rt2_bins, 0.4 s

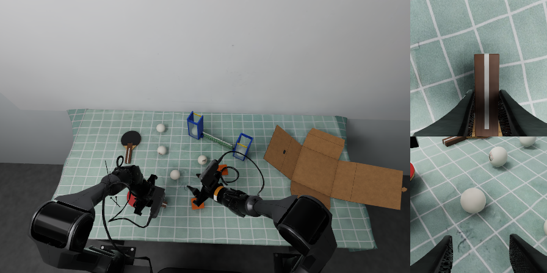R 273 41 73, 46 69 -56, 83 -56 -1, 50. L 208 188 38, -7 -25 -96, -96 27 0, 22. Camera -7 -4 911, 50 1 -87, 3 -100 0

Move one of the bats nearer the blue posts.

0 128 128 128 128 128 128 127 129 128 118 126 129 125 255
